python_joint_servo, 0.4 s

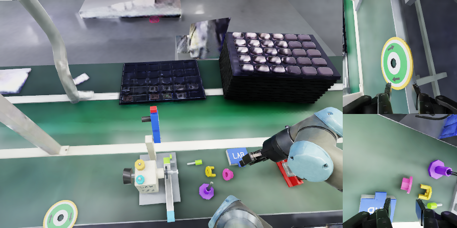R joints 45 -113 140 -103 -75 -59, 296 -266 117, 2 36 -93, -23 91 34, 42. L joints 174 -80 154 -151 -142 17, 101 489 36, 76 -23 -61, -59 16 -79, 36. Camera 86 26 770, 56 -3 -83, -5 -100 0
right.servo_j([0.793, -1.978, 2.443, -1.797, -1.307, -1.031])
right.gripper.move(0.042)
left.servo_j([3.031, -1.397, 2.685, -2.629, -2.476, 0.297])
left.gripper.move(0.036)

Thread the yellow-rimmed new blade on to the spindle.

right.servo_j([0.734, -1.917, 2.388, -1.631, -1.263, -0.554])
right.gripper.move(0.041)
left.servo_j([3.286, -0.979, 2.445, -1.784, -2.687, 1.297])
left.gripper.move(0.026)
